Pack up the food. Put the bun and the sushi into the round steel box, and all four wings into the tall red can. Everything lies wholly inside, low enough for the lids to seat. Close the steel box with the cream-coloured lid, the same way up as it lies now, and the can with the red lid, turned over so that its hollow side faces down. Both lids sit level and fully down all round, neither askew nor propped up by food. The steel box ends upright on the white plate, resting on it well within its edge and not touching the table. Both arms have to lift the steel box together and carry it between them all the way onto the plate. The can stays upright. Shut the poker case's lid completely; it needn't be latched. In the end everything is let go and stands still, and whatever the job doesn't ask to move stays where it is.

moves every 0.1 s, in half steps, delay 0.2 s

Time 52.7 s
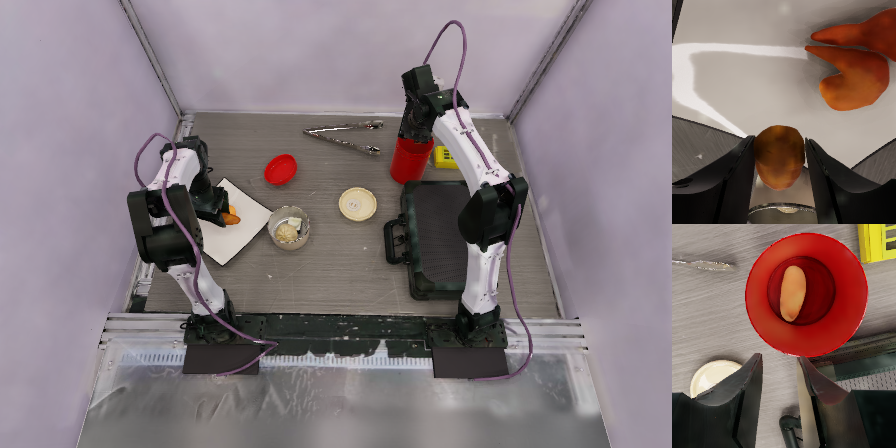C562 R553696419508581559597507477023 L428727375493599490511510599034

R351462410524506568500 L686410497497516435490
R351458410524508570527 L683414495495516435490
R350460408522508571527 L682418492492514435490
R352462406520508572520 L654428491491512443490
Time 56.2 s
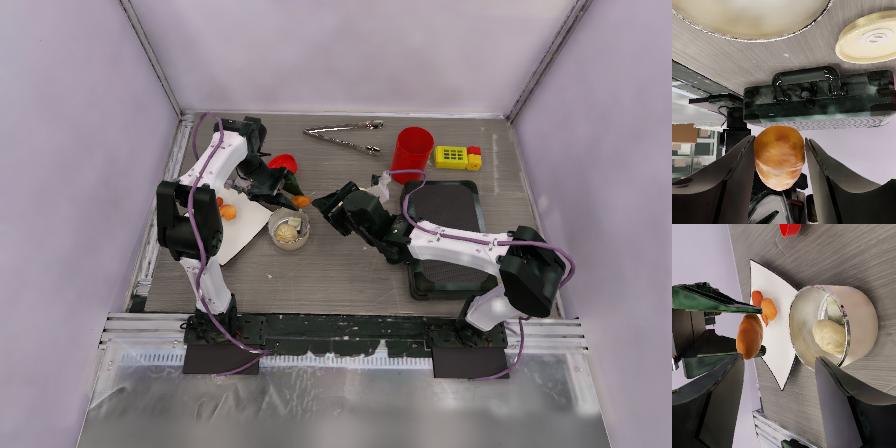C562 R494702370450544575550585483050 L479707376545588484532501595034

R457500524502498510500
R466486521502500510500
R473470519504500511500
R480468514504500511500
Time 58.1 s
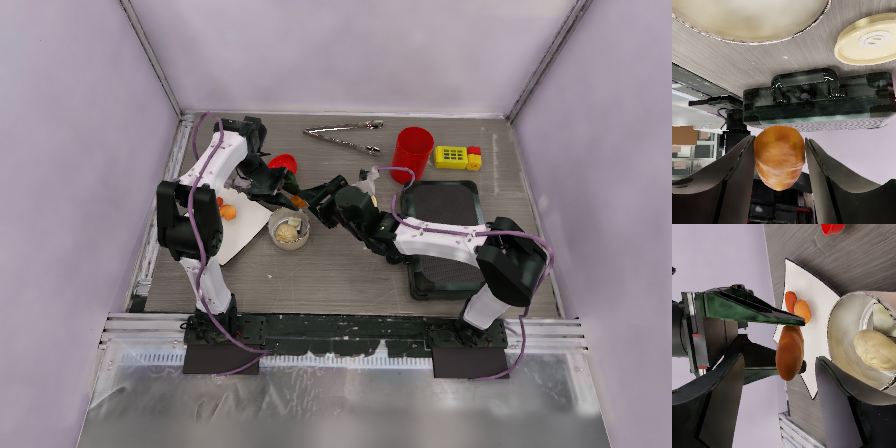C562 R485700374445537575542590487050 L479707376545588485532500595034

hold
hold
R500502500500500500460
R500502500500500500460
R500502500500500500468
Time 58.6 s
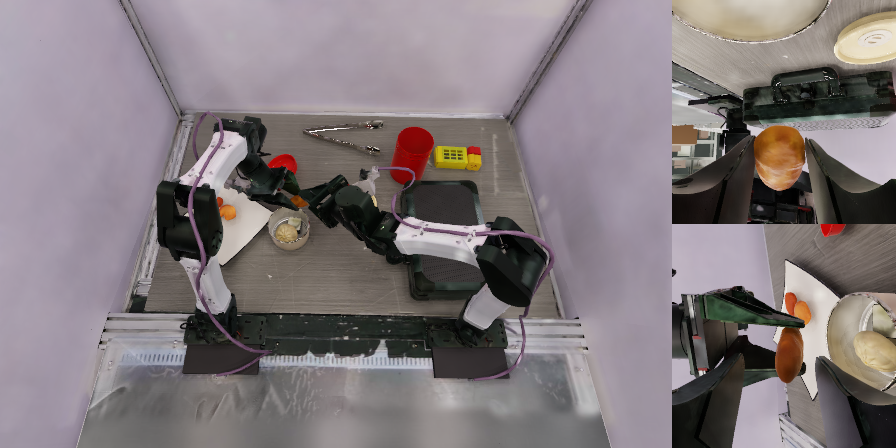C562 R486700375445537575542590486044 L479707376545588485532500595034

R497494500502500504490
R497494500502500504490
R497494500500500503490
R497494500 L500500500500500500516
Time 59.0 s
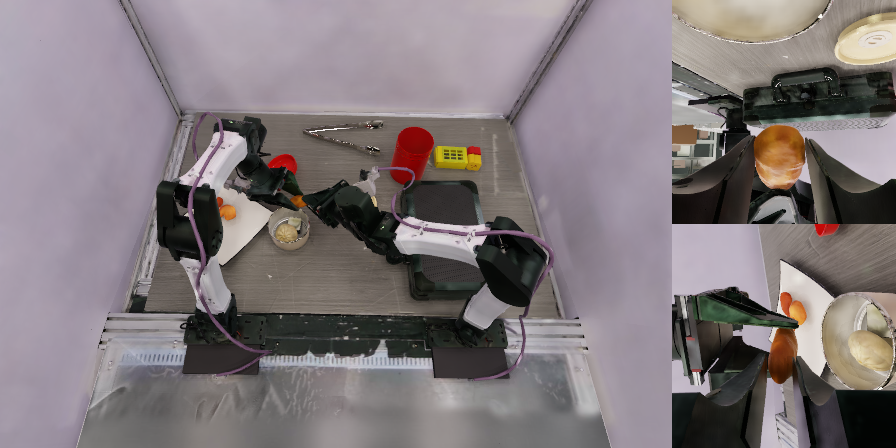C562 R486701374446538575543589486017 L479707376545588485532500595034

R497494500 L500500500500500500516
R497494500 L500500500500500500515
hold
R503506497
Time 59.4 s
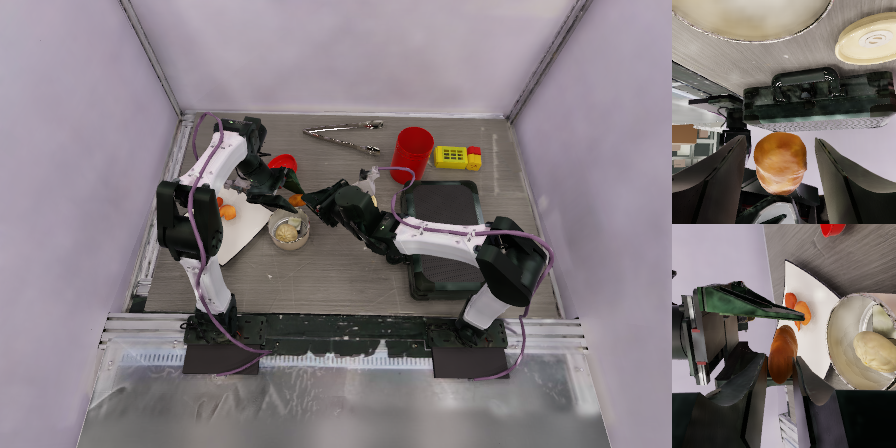C562 R485700375445536575541590487017 L479707376545588484532501595048

R503508497
R504508498
R522498490 L478486508
R541490482 L457472516502502501500
R564480489499500489490 L416484531511516512500
R587470500499502483490 L383500548522530521500
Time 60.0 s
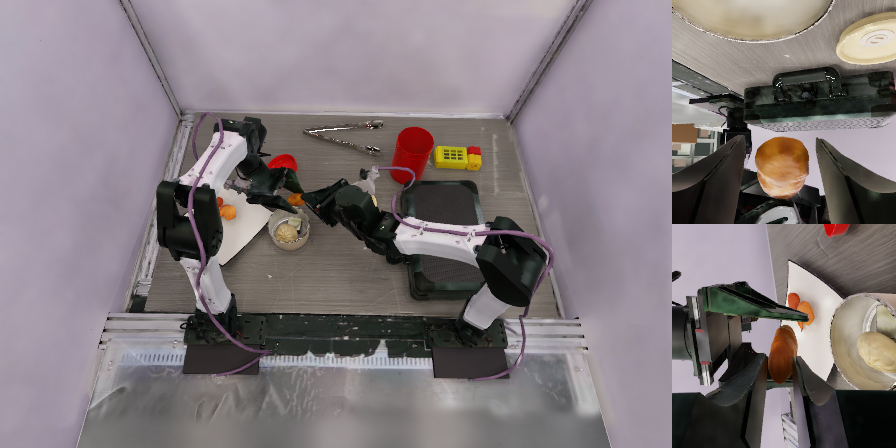C562 R485700375445536575541590486017 L479706375545588483532501595049

R608468539497502466490 L355540553530546536500
R623482568496500446490 L342568550535560545500
R631490587491498433490 L337578551541568550500
R629488588491494427490 L332578560547574553500
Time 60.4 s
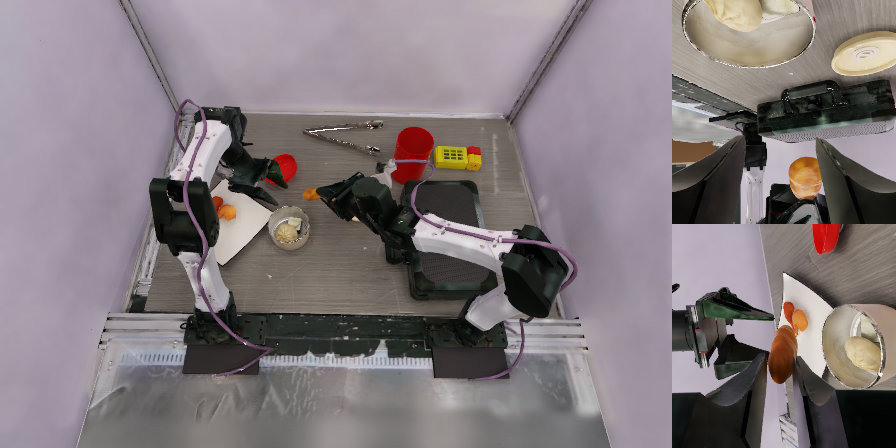C562 R497695378450540577546588484017 L465706381537592487543496590049

R629500580488490422490 L327578571551574554500
R627522576482488416490 L323586573550574555500
R631532574479488414490 L323588573547574556517
R634526574477488415490 L322582577549572557517
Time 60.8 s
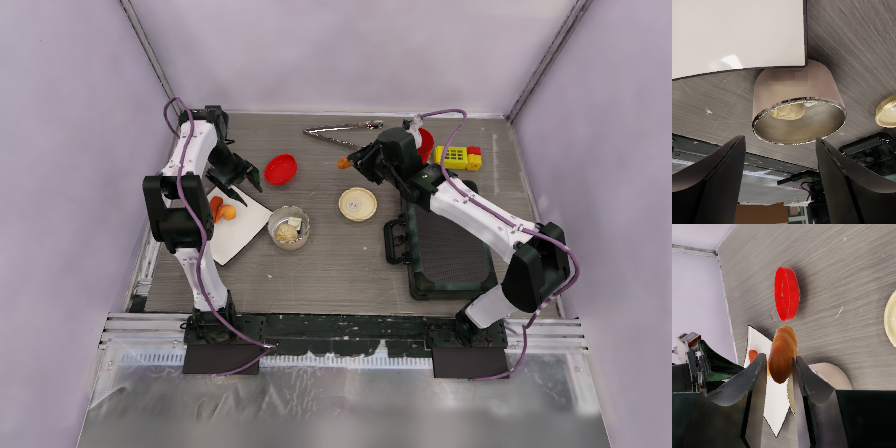C562 R517686397466552579566573481017 L444716386516599498569490571049

R637516574479488417490 L346564577547564550513
R638508575480490418490 L367546574543554545500
R641506575480492418490 L406518565534536534500
R644506574480494418490 L435500555528522526500
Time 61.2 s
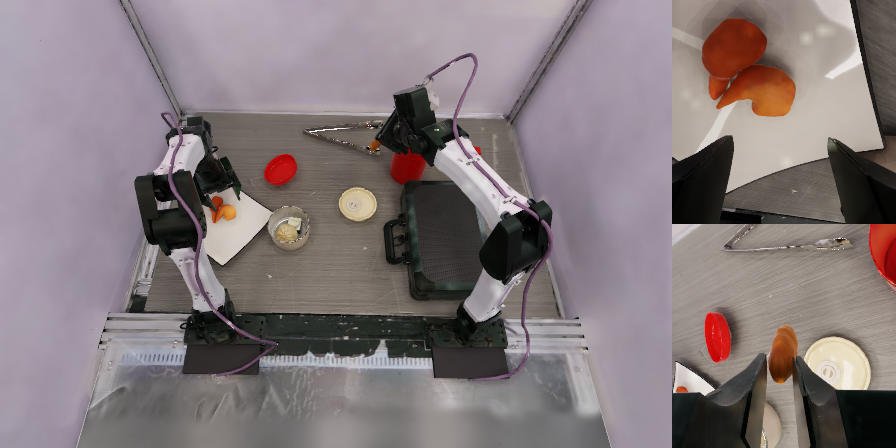C562 R535685414485565575586546477017 L424730390499599511589496545066

R627508555481496426490 L455488543520510520500
R610510538482496435490 L463490532516504516500
R574512505483496452490 L468490523512500513500
R546508489486496467490 L469490521511498512500
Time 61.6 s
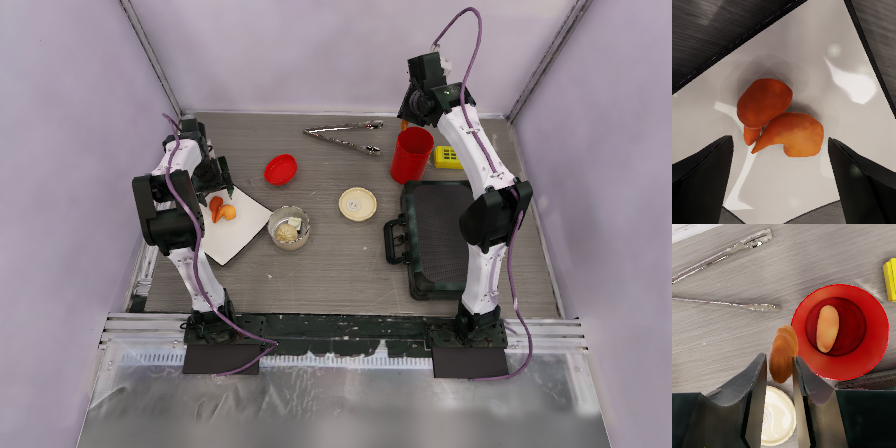C562 R553683430505569572596518476017 L418732394494598520594499533066

R528506479490496478490 L475490518511498509500
R520502483492498485490 L480490512508498506500
R517498489495500488490 L488490508505498504500
R516498490496500489490 L497492503
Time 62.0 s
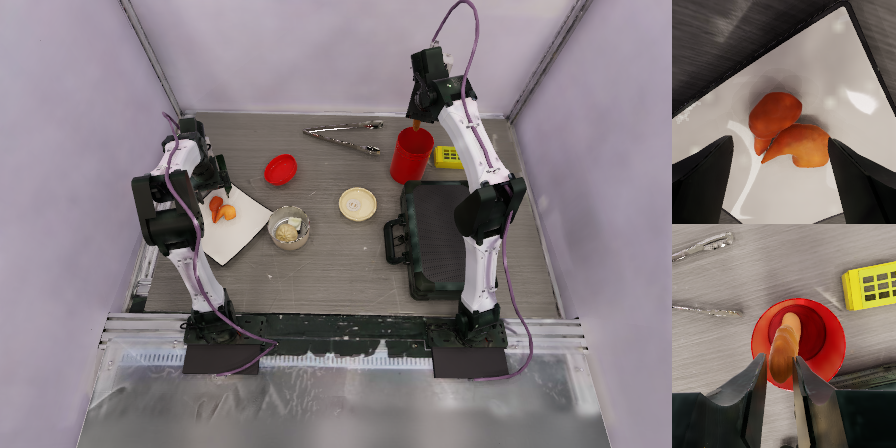C562 R559685431513571569597505477017 L415732396490597523595502533066

R514498493498500490490 L502494501
R508504496498500493490 L502496501
R505504497 L503496500
R501502498
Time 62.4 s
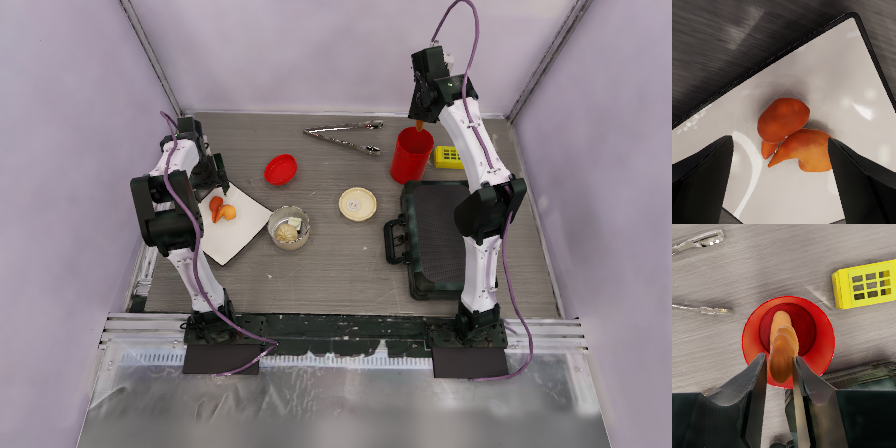C562 R561684430515572568598500478017 L414732397488596525594503533066

hold
R498504499
R498502499
R497502500
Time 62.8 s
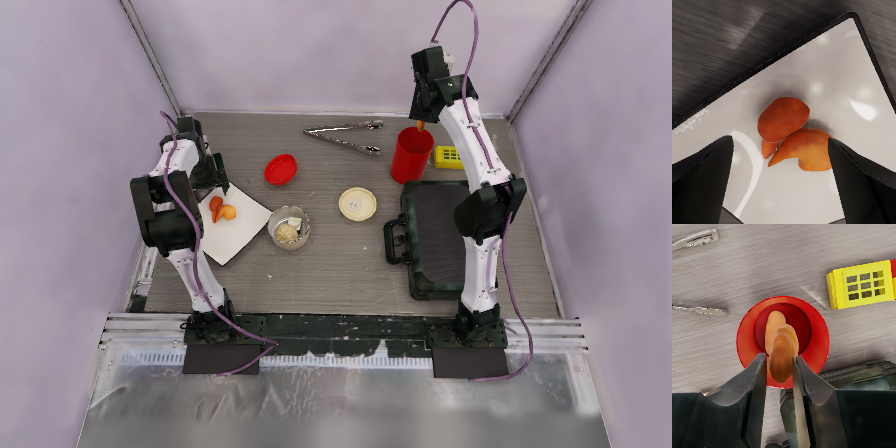C562 R561684430516572568597499478017 L414731397488596525594503533066

R497502500
R498502499
hold
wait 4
R497524500492500504490 L503514500500500500493
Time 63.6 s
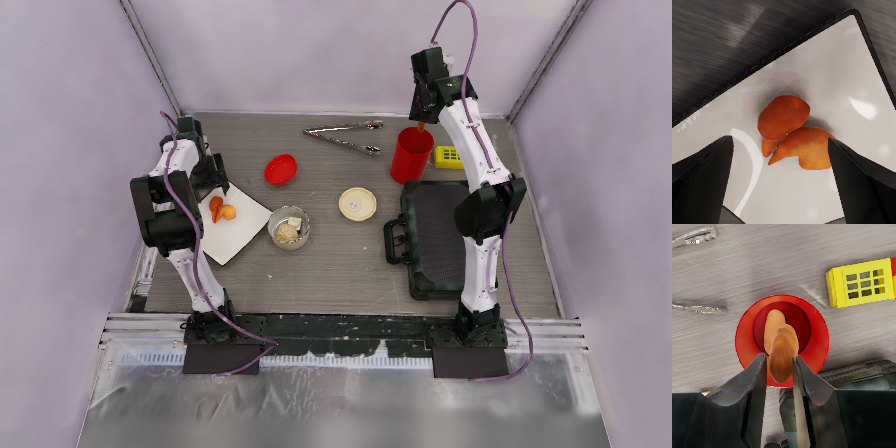C562 R561685430517572567597498478017 L414731396489596524594503533066

R497550500485500506490 L503530497499502502493
R498584499475500508490 L503544497499502502494
R497616500465500510490 L504558495
R500632503463500510490 L504564495
R503634505461502512490 L501568498
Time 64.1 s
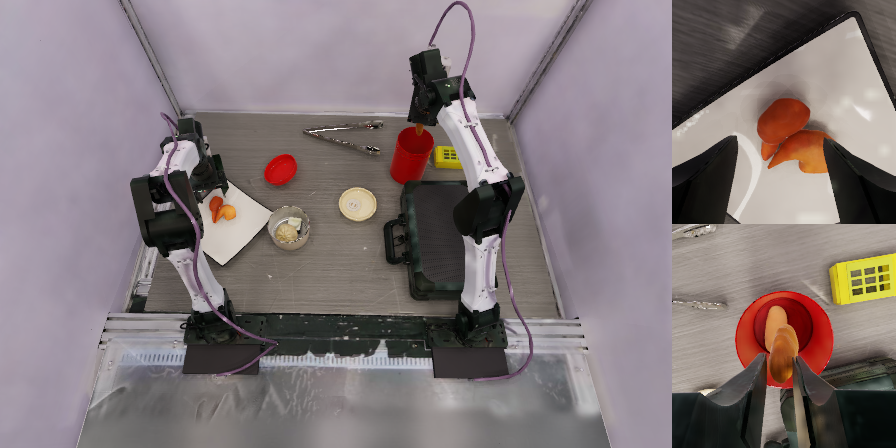C562 R561689430515575564598498479017 L414733396488596525594503533060

R504618508467502511490 L501558498
R502600513473502511490 L501552498
R501570517484500510490 L504544495493502499500
R499548517492500509490 L504542493493502499500
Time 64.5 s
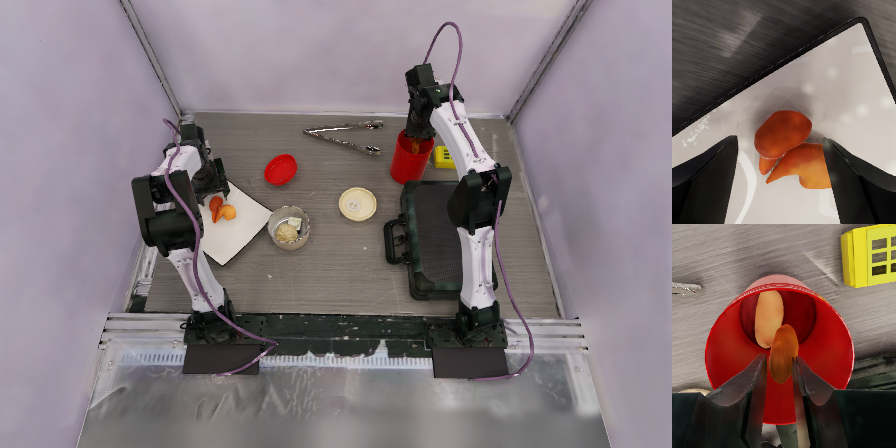C562 R562709431514586549598496478017 L414736397488596527594503533059

R500534516496500507490 L503542490491502498500
R499532520499500507490 L503542490491500498500
R497532519499500507490 L505538488491500498500
R498528514 L505524491
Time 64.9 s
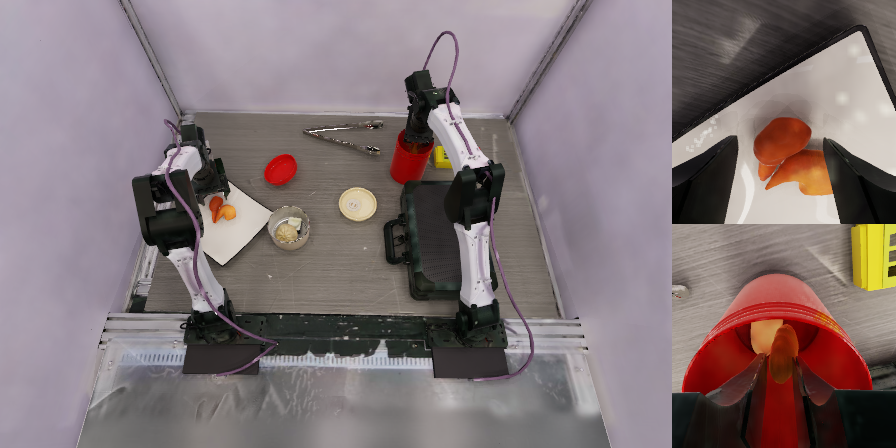C562 R563716432513589544598497478017 L414738397488596527594502533059

R498518512 L503506497
R498512509
R499512507
R499512507
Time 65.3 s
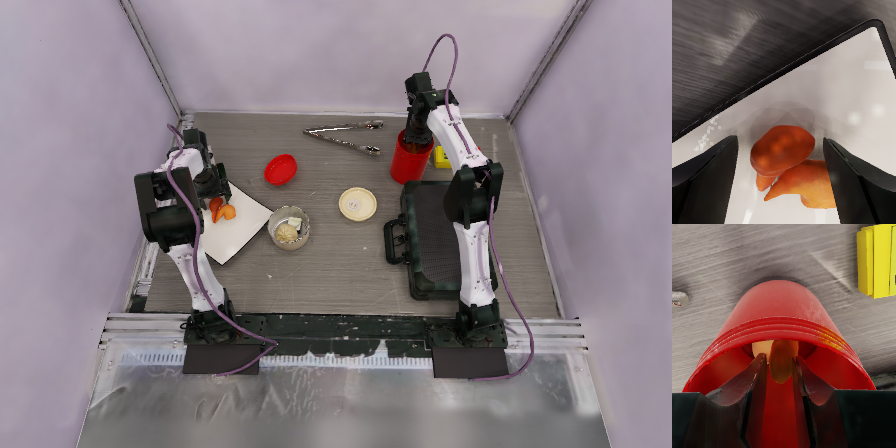C562 R563719434512589544598498478017 L414741396489596524594503533059

R499512504
R499510504
R499506502
hold
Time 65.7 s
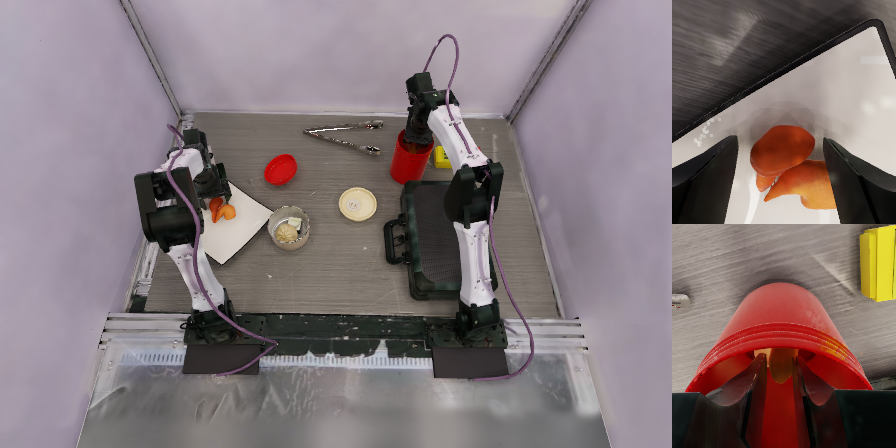C562 R563719434511589544598499478017 L414741396489596524594503533059

hold
R499496502
R500496500
R500496500
R500496500
R500496500
R500496500
R500496500
R500496500
R500496500501500498514 L500500497500500500464
R500496500501500498509 L500502497500500500464
